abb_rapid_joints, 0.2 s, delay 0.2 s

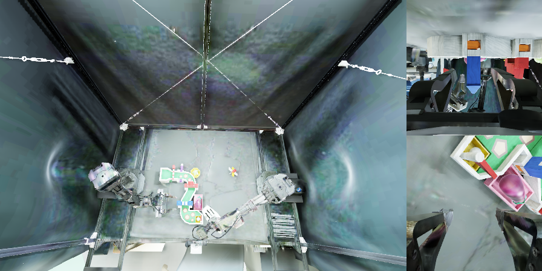R joints 31 19 0 -18 68 -4, -176 -57 96, 23 19 -95, 71 64 30, 50. L joints -49 6 68 -57 -62 14, -117 161 75, 3 -94 -34, 100 4 -1, 55. Camera -234 9 1226, 45 -1 -90, 2 -100 2
T_ROB_R: MoveAbsJ [30.6,19.4,0.5,-18.1,67.7,-3.8], vmax, fine, tool0;
T_ROB_R: g_MoveTo 50.0;
T_ROB_L: MoveAbsJ [-48.6,5.7,68.3,-56.8,-62.0,13.9], vmax, fine, tool0;
T_ROB_L: g_MoveTo 54.8;

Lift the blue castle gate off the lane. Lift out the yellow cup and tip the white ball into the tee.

T_ROB_R: MoveAbsJ [31.4,26.0,-13.8,-16.6,78.8,-23.3], vmax, fine, tool0;
T_ROB_R: g_MoveTo 49.9;
T_ROB_L: MoveAbsJ [-49.0,5.5,68.1,-56.6,-62.3,14.2], vmax, fine, tool0;
T_ROB_L: g_MoveTo 54.4;
